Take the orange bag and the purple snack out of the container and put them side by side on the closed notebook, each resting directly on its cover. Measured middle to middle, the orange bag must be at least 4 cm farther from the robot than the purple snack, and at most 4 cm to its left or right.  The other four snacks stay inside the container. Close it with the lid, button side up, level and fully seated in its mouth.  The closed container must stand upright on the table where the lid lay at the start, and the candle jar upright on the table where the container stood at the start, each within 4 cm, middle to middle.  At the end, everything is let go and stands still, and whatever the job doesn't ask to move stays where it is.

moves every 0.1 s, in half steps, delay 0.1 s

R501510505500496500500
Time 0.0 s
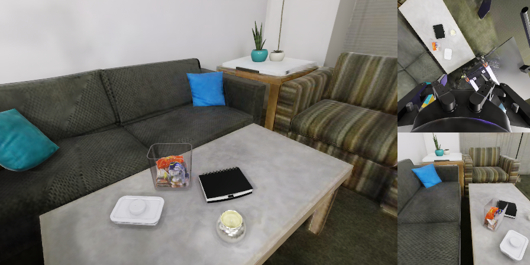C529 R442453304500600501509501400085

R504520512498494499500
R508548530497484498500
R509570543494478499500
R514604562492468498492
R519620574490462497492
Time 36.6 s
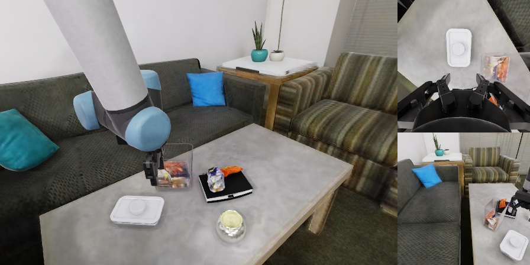C529 R463605370500600500505500600068

R462534482
R473524486
R487510495
R492504498
hold
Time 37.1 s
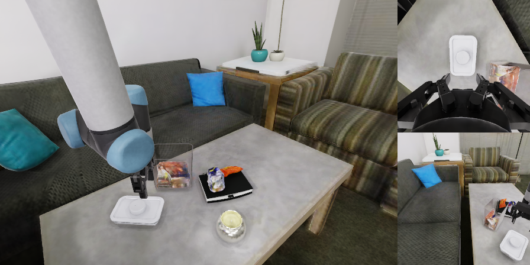C529 R456611367500600500506500600068

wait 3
R493508500
R486516501
R469534500
R458548500500502500500
R455556501
R461554502500504500500
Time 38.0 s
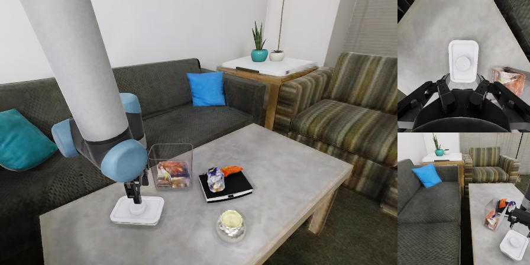C529 R450618367500600500506500600068

R473542502
R485534502
R493528500
R496528502
R499524502
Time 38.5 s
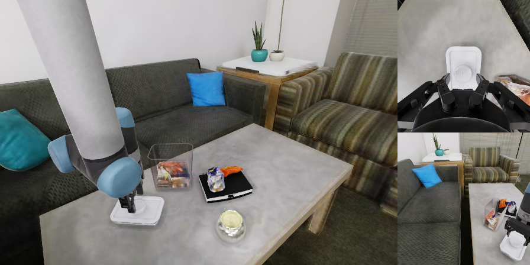C529 R445626367500600500507500600068

R501522503
R500514500
R501506503
hold
hold
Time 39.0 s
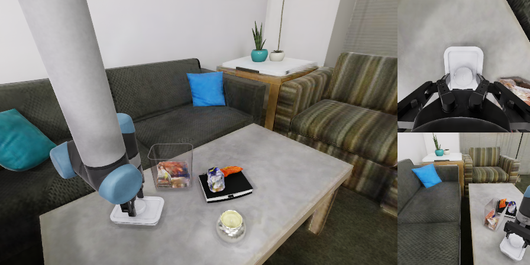C529 R445630367500600500507500600068

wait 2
R500500500500500500467
R500500500500500500467
R500500500500500500469
R500500500500500500484
R500500500500500500489
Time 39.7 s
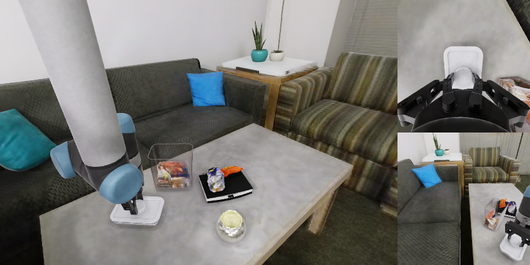C529 R445630367500600500507500600046

R500500500500500500489
R500490500500500500489
R501480498
R505458491
R509444485
R525448459500492500490
R537460438500484500490
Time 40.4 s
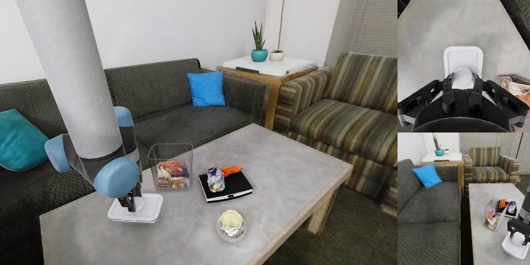C529 R445623364499600500507500600046

R552478410501478498490
R559484398501478498490
R557492397501478498490
R552494405500480500490
R539502430501484498490
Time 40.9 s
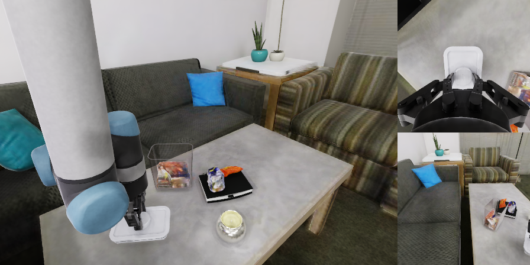C529 R455620344500600500491500600046

R530512446500490500490
R515530472
R508542484
R502540497
R504530498
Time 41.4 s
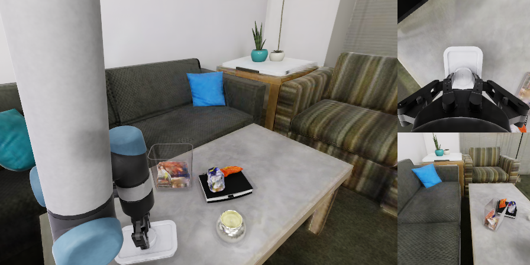C529 R460625335500600500485500599046

R503518499
R503518499
R503510499
R503506499
hold
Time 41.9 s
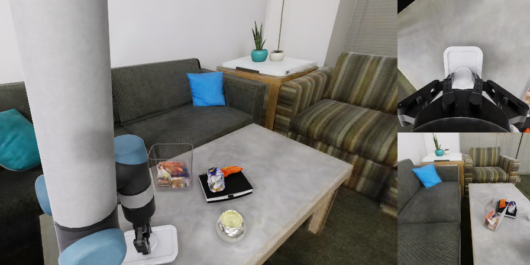C529 R460629335500600500485500599046

hold
R501498498500500500518
R501498498500500500518
R500498500500500500518
R502498501501500498507
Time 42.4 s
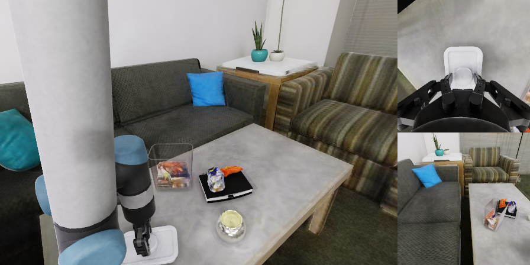C529 R460629335500600500485500599060

hold
hold
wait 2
R500490500
R500478500
R501450503
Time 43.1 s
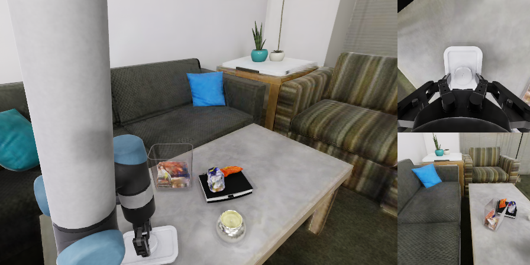C529 R460628335500600500485500599064

R503430507
R507416532500502500495
R509414555498506499495
R511410591498510499487
R514408609497512498491
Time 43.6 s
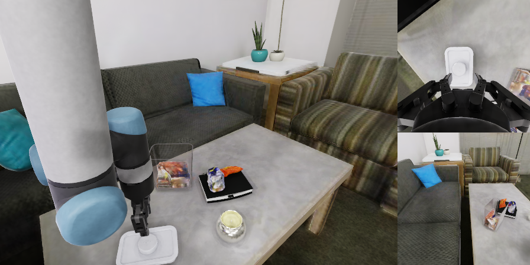C529 R461613341500600499487501599058

R517406627498514499483
R519406628497514498491
R519412632498516499483
R519418635497514498491
R518436641498510499490
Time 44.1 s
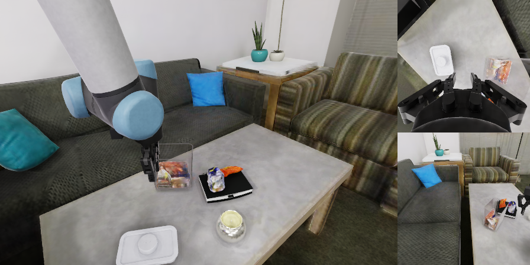C529 R464594368500600496498504600036

R519448647
R520470650
R517486647
R513498634
R510500620
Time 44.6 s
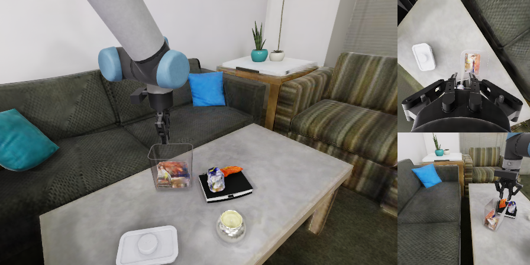C529 R469586400500600495501505600030

R507500593
R505502578
R501504549
R500504535
R496504514
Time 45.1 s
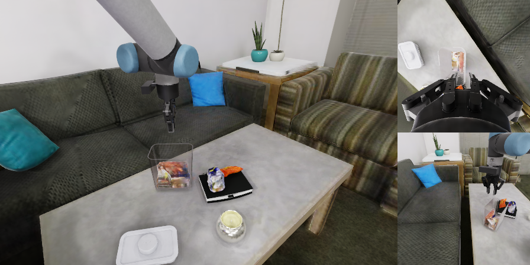C529 R471586418500600496501504600030

R498502508
R496502500
R496502500
R496502500
R496500502
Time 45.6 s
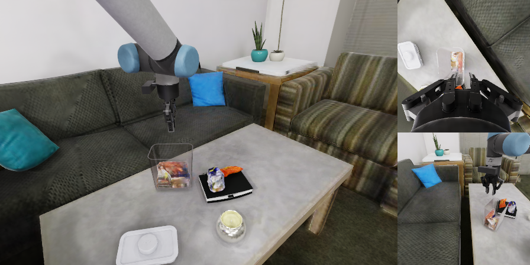C529 R471586419500600495501505600030

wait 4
R499510502
R500520500
R499542497500502500500
R499556497
R499562497
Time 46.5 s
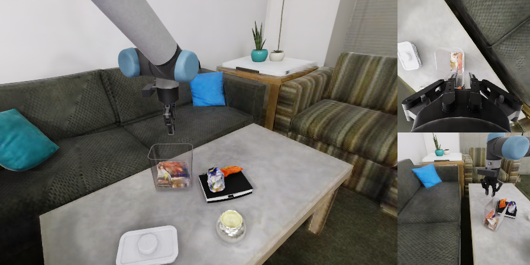C529 R470591419500600495502505600030

R501554498
R499546497
R501542498
R501540498
R501540498
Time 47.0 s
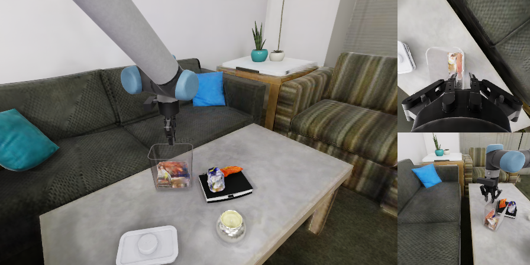C529 R470602419500600495502505600030

R501534498
R501526498
R503514499
R503506499
hold
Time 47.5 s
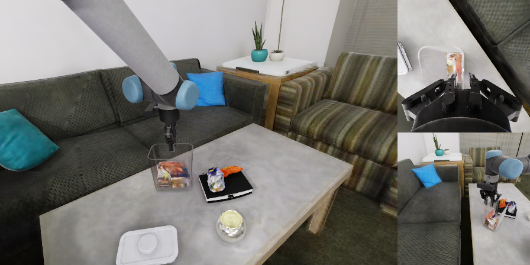C529 R470607419500600495502505600030

hold
hold
R501502498500502500470
R501502498500502500470
R500500500500502500473
R501500498500500500488
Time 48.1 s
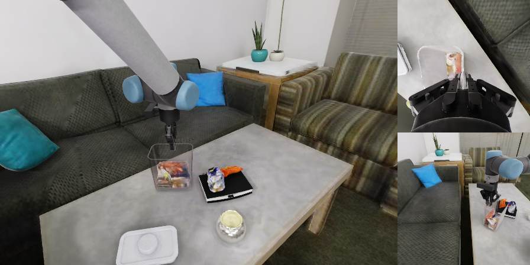C529 R470607419500600496503504600008

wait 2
R501492498
R501484498
R499468497
R499454497
R495450492
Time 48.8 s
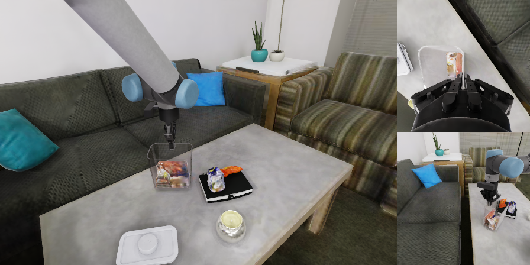C529 R469605418500600495503505600004

R491454488503498499496
R479464469503494499496
R469470454501492498496
R455478431500490500496
R447482422501488498496
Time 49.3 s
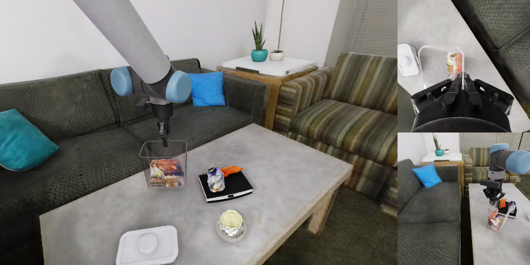C529 R464600410500600495499505600004

R438486412503486499496
R439486410501488498496
R442486414501488498496
R443486419501488498496
R453490435503490499496
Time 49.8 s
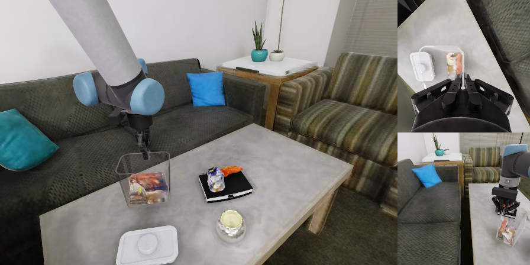C529 R450599389500600495490505599004

R460494446503492499496
R477504468501494498496
R488514481
R498516496
R498514499
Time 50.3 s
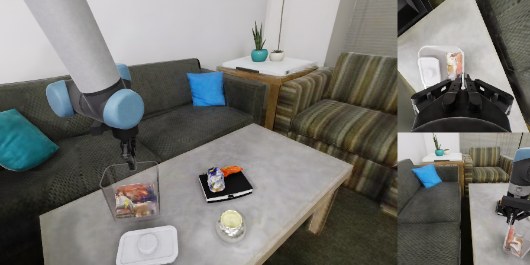C529 R443601379500600495485505599004

R499506502
hold
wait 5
R502504501
R502510501
R502516501
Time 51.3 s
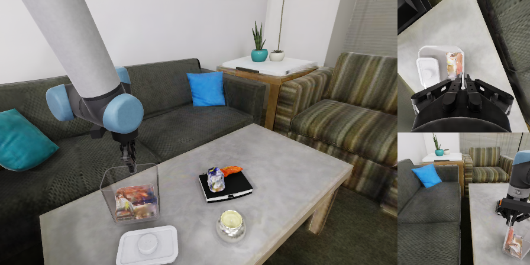C529 R443603379501600495485505599004

R500520500
R500520500
R499518497
R499512497
R499506497
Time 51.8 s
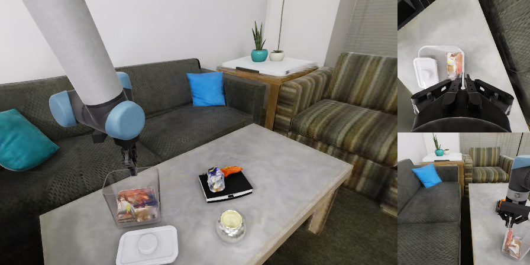C529 R443606379501600496485505599004

hold
hold
R501502498500500500526
R500502500500500500526
R500502500500500500526
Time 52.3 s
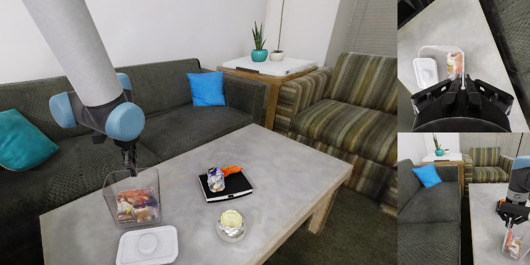C529 R443607379501600496485504599011

R499502497500500500513
hold
R499502497
hold
hold
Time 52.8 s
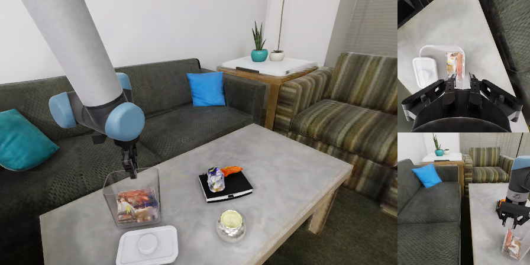C529 R443607379501600496484504599030

R498502496
R498502496
R498502496
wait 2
R499490497
R500478500
R500448500
R502426501
R508424486502514501500
R514438476503526499500
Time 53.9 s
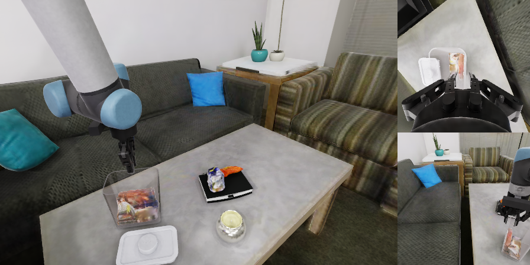C529 R443598378501600495485505599030

R525464447503552499511
R531480432504566498511
R539492411504586498519
R540492405504590498509
R543492400504596498518
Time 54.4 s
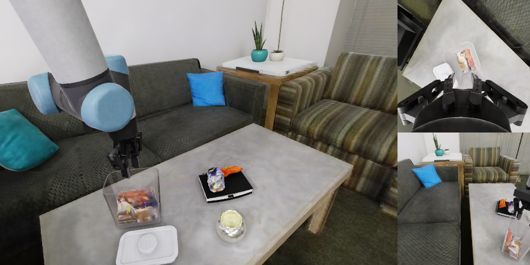C529 R448593364500600497531503595046

R543492400504596498510
R543504405504594498517
R541516408504592498508
R535544423504578498507
R527564435503566499500
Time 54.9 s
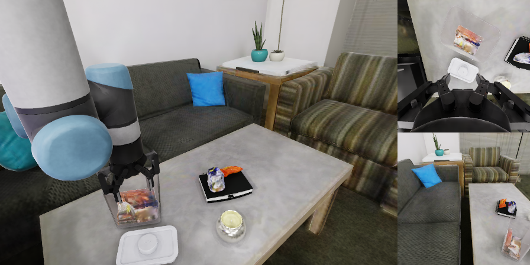C529 R457595342500600499587500550068

R519572453502548501500
R516566461500540500500
R510546476500526500500
R508530484500518500500
R504512493500508500500
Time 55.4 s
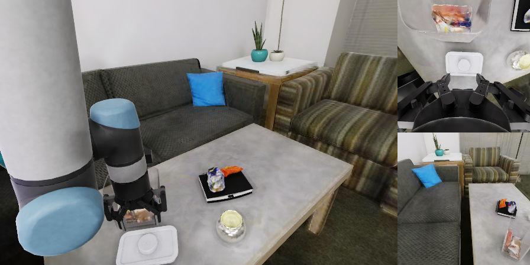C529 R460609332500600499598500518068

R504504498
hold
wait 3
R501512505
R499524509
R498552515
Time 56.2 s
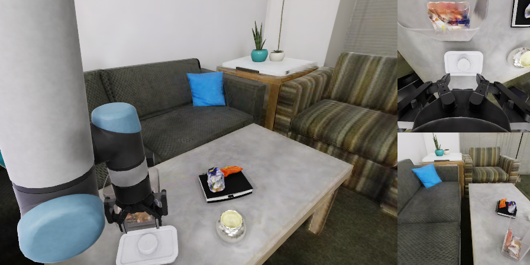C529 R461611331500600499599500516068

R498570520
R497572517
R497558512
R496542507
R497538505
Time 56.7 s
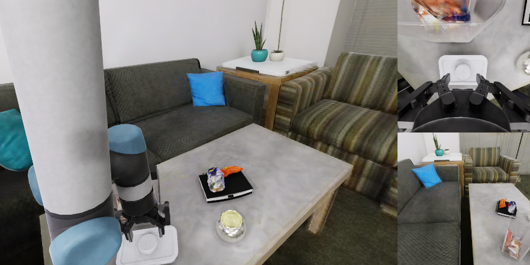C529 R461624335500600499599500516068

R496532502
R497528501
R497516501
R497508501
hold
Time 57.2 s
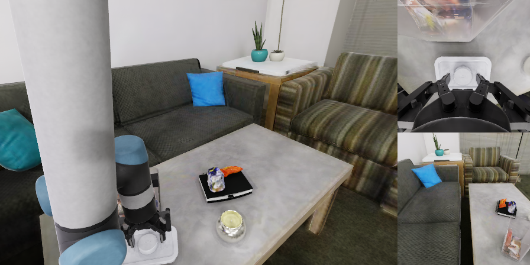C529 R461629335500600499599500516068

hold
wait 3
R500500500502500501467
R500500500502500501467
R500500500500500500469
R499500497500500500484
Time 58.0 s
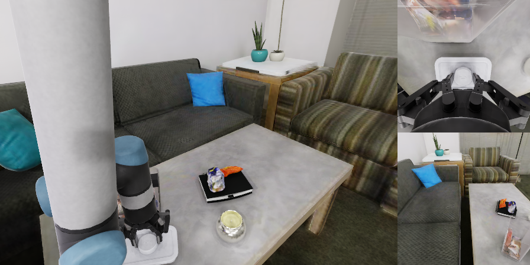C529 R460630335500600500599500516048

R499500497500500500489
R499500497500500500489
R499500497498500499489
R499490497
R501478498
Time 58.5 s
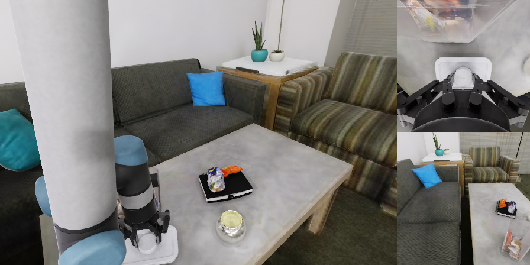C529 R460629335500600500599500516046

R501448498
R503424499
R503390499
R503374502
R503364502
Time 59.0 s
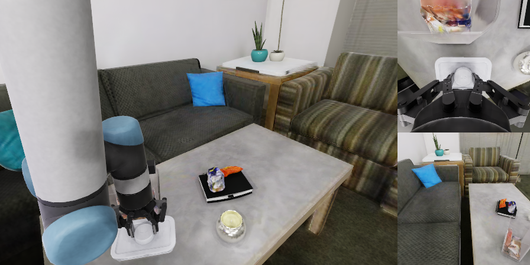C529 R460615335500600500599500516046

R505364503
R495380516
R487394530
R471432553
R464452565
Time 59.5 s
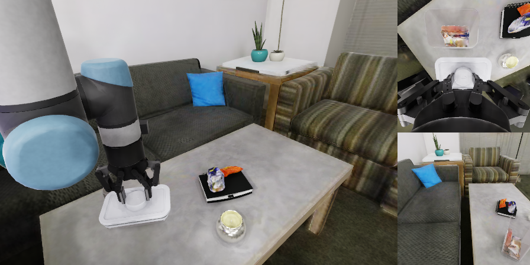C529 R458589338500600500599500516046

R461480570
R465486563
R478494545
R484496530
R496496514
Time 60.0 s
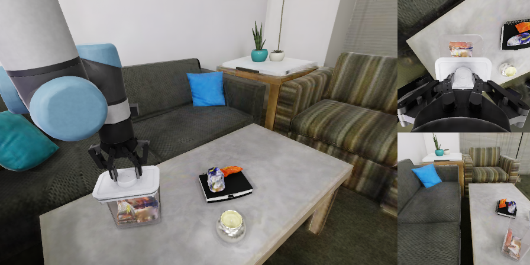C529 R450586351500600500599500516046

R499496506
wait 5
R498498511
R493500524
R484500554
R479502574500502500490
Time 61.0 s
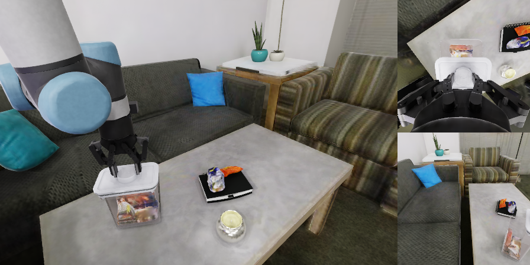C529 R449585355500600500599500516046

R479506574
R481510559
R488520532
R492526516
R497528501
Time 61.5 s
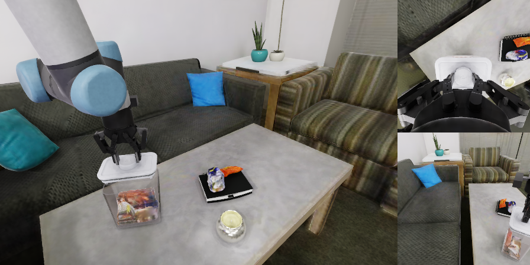C529 R445587368501600500599499515046

R498524499
R498520499
R498518499
R498516499
R500516500
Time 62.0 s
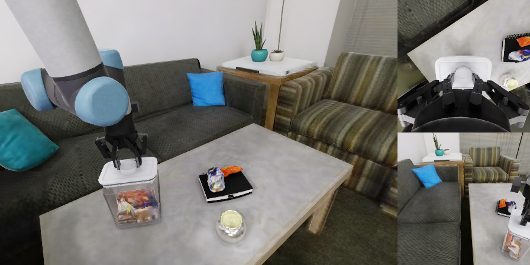C529 R445591368500600500599500515046

R500520500
R500524500
R499528497
R499526497
R498522499
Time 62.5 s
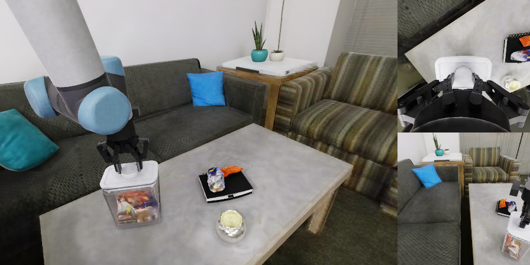C529 R445595368500600500599500515046

R500518500
R500512500
R501508498
R501506498
R501506498
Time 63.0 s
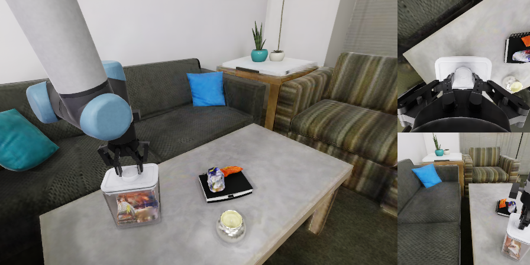C529 R445597368500600500599500515046

R499504497
R499504497
R501504498
hold
hold
R499504497
R499504497
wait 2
R500502500499500502532
R500502500499500502532
R500502500500500500532
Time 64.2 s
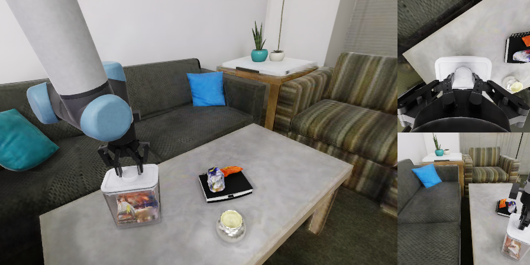C529 R445597368500600499599500515052

R501500498500500500520
R499500497500500500508
hold
hold
hold
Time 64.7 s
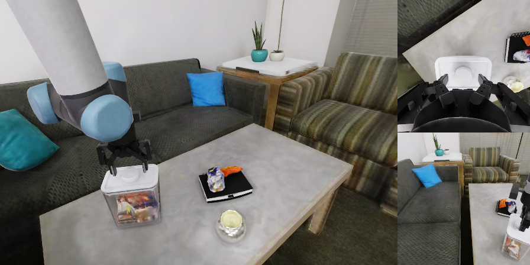C529 R445597368500600499599500515078

R500488500
R500476500
R510456499
R520446498502504501500
R552458491502510501500
R576478485500518500500
